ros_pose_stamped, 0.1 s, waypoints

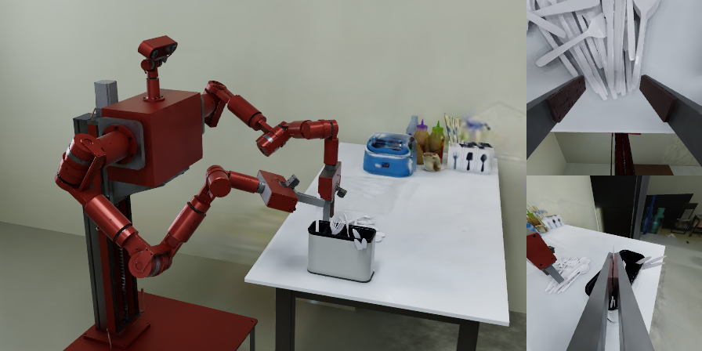R 627 -98 215, 77 55 -34, 57 -82 -3, 0. L 580 157 54, 0 0 -100, 11 -99 0, 71. Base. Camera 1098 -1613 870, -36 87 -34, 92 39 0
right_pose: {position: {x: 0.6268, y: -0.0985, z: 0.2152}, orientation: {x: -0.782, y: -0.238, z: -0.546, w: 0.182}}
right_gripper: {position: 0.0000}
left_pose: {position: {x: 0.5799, y: 0.1571, z: 0.0536}, orientation: {x: -0.998, y: -0.057, z: 0.001, w: 0.000}}
left_gripper: {position: 0.0706}
base: {forward: 0.0000, left: 0.0000, turn_left: 0.000}

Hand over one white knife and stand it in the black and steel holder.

right_pose: {position: {x: 0.6275, y: -0.1005, z: 0.2084}, orientation: {x: -0.784, y: -0.236, z: -0.544, w: 0.183}}
left_pose: {position: {x: 0.5797, y: 0.1568, z: 0.0536}, orientation: {x: -0.998, y: -0.056, z: 0.005, w: -0.001}}
left_gripper: {position: 0.0704}
